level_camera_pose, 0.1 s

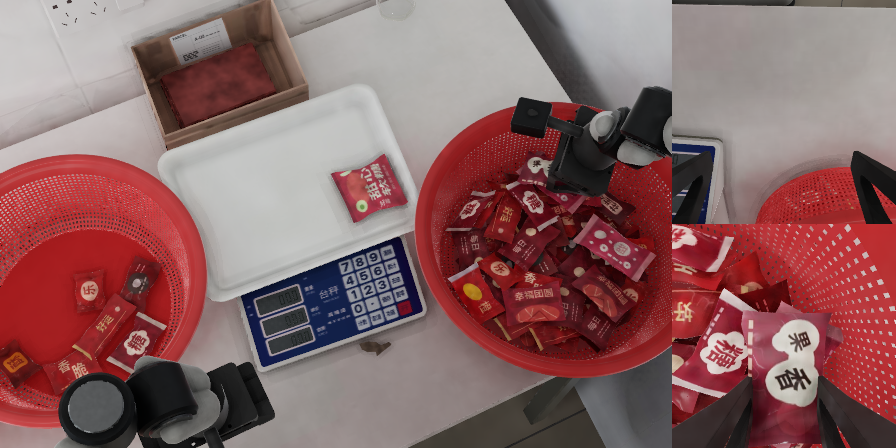R 293 1116 574, -26 96 10, 36 -1 93, 38. L -140 1052 226, -2 100 1, -90 -2 -44, 89. Camera 1181, 0 91 41, 100 0 0
R573779394474596510536499593038 L465763307498600501410498456089

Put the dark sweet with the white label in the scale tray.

R572769393474596510533500594033
